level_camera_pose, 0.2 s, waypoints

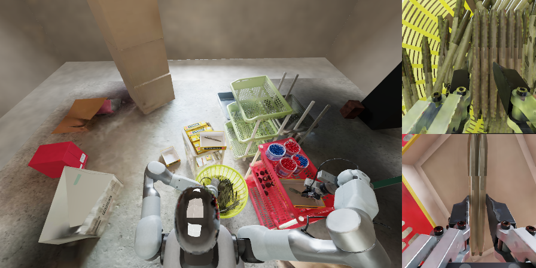R 582 933 300, -19 97 13, 52 -2 86, 17. L 87 1211 422, 16 92 37, 92 0 -40, 24. Camera 1556, -1 77 63, 100 2 0
R645733325481597513552498586017 L522803356516592537592500460024

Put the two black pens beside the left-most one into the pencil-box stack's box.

R645735325481597513552499586000 L522805355516592536591500460025
